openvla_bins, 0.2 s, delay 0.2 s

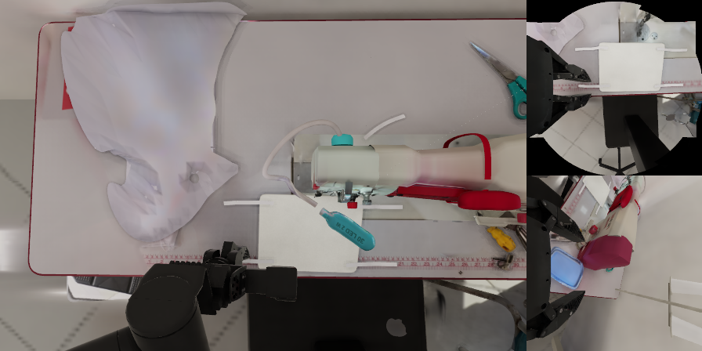R 653 90 623, -30 -69 66, 93 -37 2, 108. L -40 174 786, 19 12 98, -4 99 -11, 31. Camera 850, -3 -7 -100

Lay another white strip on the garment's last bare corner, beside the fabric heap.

128 128 128 128 128 128 255 125 128 123 128 128 128 84
